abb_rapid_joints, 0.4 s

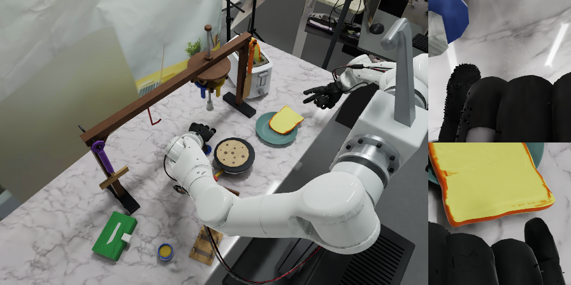R joints -149 -39 124 -112 94 44 -17, 300 -409 114, 94 30 -17, 17 3 98, 30, tips 16 -133 209, 29 -159 195, 12 -122 113, 25 -126 115, 25 -115 98. L joints 41 -73 -22 -47 79 -38 18, 521 -1 41, -21 -16 -97, 58 -81 1, 31, tips -16 147 191, -5 177 195, -8 130 109, -4 126 98, 9 126 85. Camera 41 551 1052, 36 -46 -81, -79 -61 0
T_ROB_R: MoveAbsJ [-148.9,-39.1,124.1,-111.9,94.4,43.8,-17.0], vmax, fine, tool0;
T_ROB_R: g_MoveTo 30.4;
T_ROB_R: Set_thumb [15.6,-132.8,209.5];
T_ROB_R: Set_index [29.3,-158.9,195.4];
T_ROB_R: Set_middle [12.4,-121.6,112.7];
T_ROB_R: Set_ring [25.3,-125.8,114.8];
T_ROB_R: Set_little [25.1,-114.8,97.8];
T_ROB_L: MoveAbsJ [40.6,-72.7,-21.7,-47.1,79.0,-38.0,18.0], vmax, fine, tool0;
T_ROB_L: g_MoveTo 30.7;
T_ROB_L: Set_thumb [-15.6,146.8,190.7];
T_ROB_L: Set_index [-4.8,177.1,195.5];
T_ROB_L: Set_middle [-8.5,130.1,109.1];
T_ROB_L: Set_ring [-3.9,126.2,97.6];
T_ROB_L: Set_little [8.6,125.8,85.2];

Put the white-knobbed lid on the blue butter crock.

T_ROB_R: g_MoveTo 29.3;
T_ROB_R: Set_thumb [15.6,-132.7,209.5];
T_ROB_R: Set_index [29.2,-158.9,195.4];
T_ROB_R: Set_middle [12.3,-121.7,112.6];
T_ROB_R: Set_ring [25.2,-125.8,114.7];
T_ROB_L: MoveAbsJ [41.1,-74.2,-20.7,-44.0,80.3,-37.1,20.4], vmax, fine, tool0;
T_ROB_L: g_MoveTo 33.8;
T_ROB_L: Set_thumb [-15.4,146.9,190.6];
T_ROB_L: Set_index [-4.6,176.7,195.3];
